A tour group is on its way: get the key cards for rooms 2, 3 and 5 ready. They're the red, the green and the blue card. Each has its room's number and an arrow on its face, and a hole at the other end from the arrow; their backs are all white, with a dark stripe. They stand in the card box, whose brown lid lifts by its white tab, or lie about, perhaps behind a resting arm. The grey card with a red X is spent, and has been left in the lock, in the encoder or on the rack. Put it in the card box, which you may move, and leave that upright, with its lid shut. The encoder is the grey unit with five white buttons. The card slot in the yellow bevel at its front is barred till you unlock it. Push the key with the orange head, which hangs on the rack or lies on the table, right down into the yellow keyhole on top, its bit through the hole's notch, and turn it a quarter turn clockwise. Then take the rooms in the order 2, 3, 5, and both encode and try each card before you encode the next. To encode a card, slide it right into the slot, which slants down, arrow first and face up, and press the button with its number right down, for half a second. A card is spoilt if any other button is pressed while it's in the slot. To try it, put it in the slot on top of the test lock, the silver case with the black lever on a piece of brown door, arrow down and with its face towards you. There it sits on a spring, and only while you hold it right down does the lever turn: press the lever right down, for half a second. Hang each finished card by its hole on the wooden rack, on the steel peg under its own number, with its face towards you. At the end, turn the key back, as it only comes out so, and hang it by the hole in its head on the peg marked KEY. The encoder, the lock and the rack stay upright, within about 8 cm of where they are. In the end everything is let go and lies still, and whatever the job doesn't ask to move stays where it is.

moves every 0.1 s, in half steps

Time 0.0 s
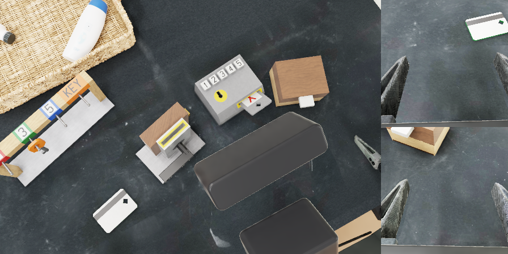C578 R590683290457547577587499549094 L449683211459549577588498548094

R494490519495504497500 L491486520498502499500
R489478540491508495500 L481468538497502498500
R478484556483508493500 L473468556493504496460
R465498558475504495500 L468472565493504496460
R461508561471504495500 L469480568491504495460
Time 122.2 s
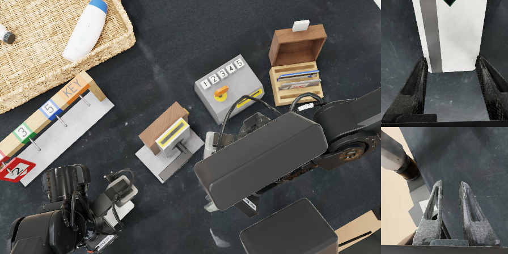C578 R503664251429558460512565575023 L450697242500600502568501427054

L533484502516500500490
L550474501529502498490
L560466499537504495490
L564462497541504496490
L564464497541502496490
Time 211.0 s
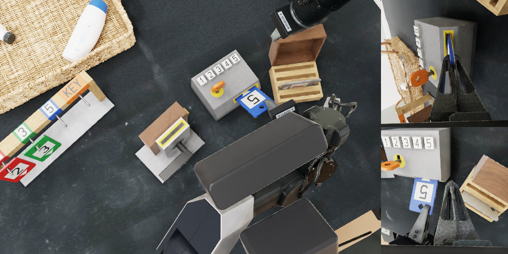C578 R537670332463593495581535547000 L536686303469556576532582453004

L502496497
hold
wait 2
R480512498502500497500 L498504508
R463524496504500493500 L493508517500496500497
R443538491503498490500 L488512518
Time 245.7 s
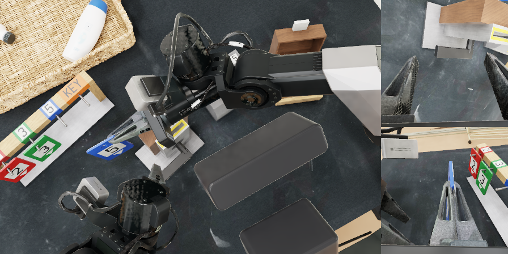C578 R463646276414519453455513588004 L475669260496582557552453571074

R497506501 L480470507507522529500
R499504502 L479470513507522529500
R499504502 L476474526507520529500
R499504502 L476478530504518525500
R499504502 L482486524502508517500
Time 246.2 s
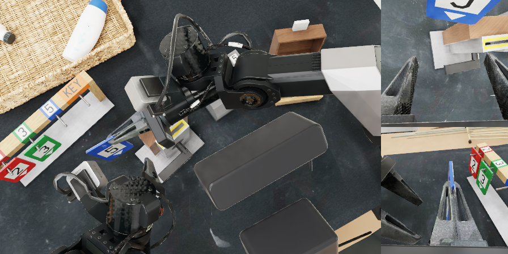C578 R463646276414519453455513588004 L470663264487577562575466557074

R499504502 L487490523501506514500
L487492523500508516500
L489492524501506514500
L492494518500506512500
L493496517501506510500
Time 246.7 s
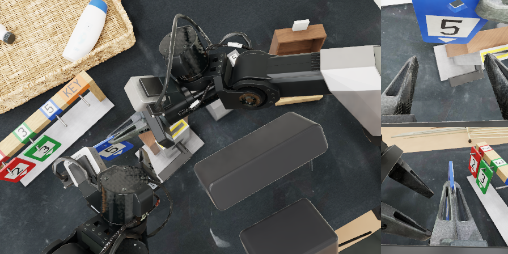C578 R463646276414519453455513588004 L467660268483574565582474551074

L493500512501502507500
L493496508500504509500
L493492505499508511500
L493488505500508512500
L495492504501504507500
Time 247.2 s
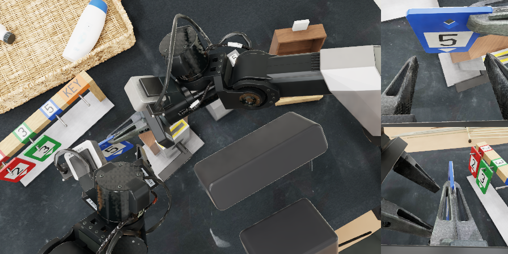C578 R463646276414519453455513588004 L466658270480573566586481547074

hold
hold
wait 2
L494514503496500503500
L489524503495498504500
L489530503494496506500
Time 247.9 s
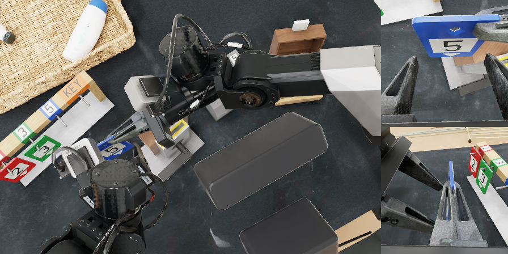C578 R463647276414519453455513588004 L464659271478573565586483548074

L494530503493498505500
L496520503
L499512506499502502500
L500510512
L502512513501502498500
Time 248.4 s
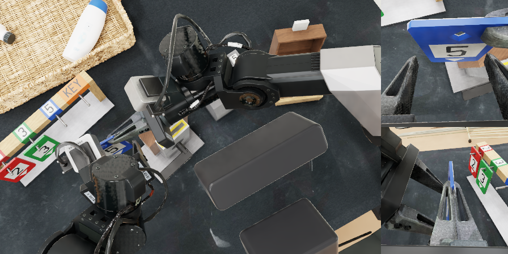C578 R463646276414519453455513588004 L463662273478573564586484548074

L502512513
L500510509501500498500
L502510505
L501508503
L500508500499500502460
